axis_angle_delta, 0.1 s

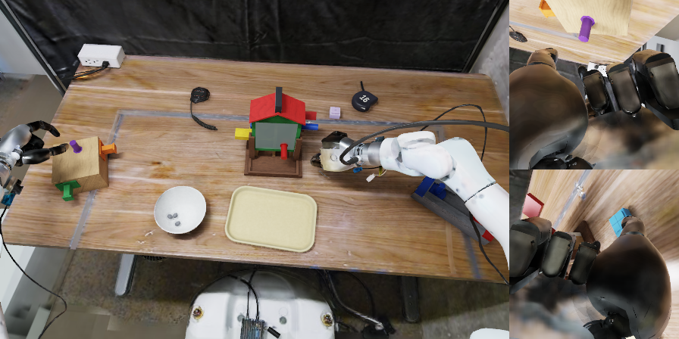R 598 -176 64, 57 -6 -82, -11 -99 0, 48, tips 0 -129 246, 1 -187 246, 13 -139 144, 30 -147 140, 45 -146 122. L 542 537 167, 52 -45 -73, 68 73 4, 35, tips -41 137 239, -41 180 239, -17 145 149, 0 151 138, 18 158 128. Camera 38 19 900, 52 2 -86, 4 -100 0

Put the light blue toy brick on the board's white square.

right position: 0.2 0.1 -0.5; rotation: -0.42 0.90 -0.14 0.1; gripper: 5.0; thumb: 0.0 -0.1 0.0; index: 0.0 0.1 0.0; ring: 0.0 0.0 0.0; little: 0.0 0.0 0.0
left position: 0.0 0.0 0.0; gripper: 3.6; thumb: 0.0 0.0 0.0; index: 0.0 -0.1 0.0; little: 0.0 0.0 0.0
